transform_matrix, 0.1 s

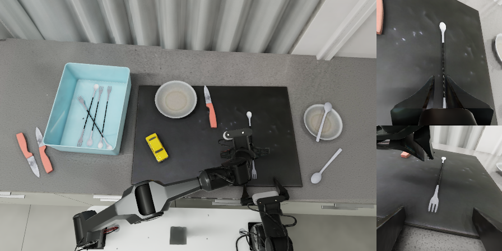R 165 -273 23, 93 9 -37, 14 -98 11, 100. L 277 -223 66, 57 -32 -76, 1 -92 40, 14. Camera 0 -1 921, 38 -2 -93, 3 -100 3
right matrix: 0.352 0.143 0.925 0.165 0.159 -0.983 0.092 -0.273 0.923 0.115 -0.368 0.023; gripper: 0.100
left matrix: 0.824 0.009 0.566 0.277 0.232 -0.917 -0.324 -0.223 0.516 0.398 -0.758 0.066; gripper: 0.014

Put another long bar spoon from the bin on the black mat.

right matrix: 0.352 0.143 0.925 0.165 0.159 -0.983 0.091 -0.273 0.922 0.115 -0.369 0.023
left matrix: 0.843 0.021 0.537 0.288 0.168 -0.959 -0.227 -0.139 0.511 0.281 -0.812 0.096; gripper: 0.015
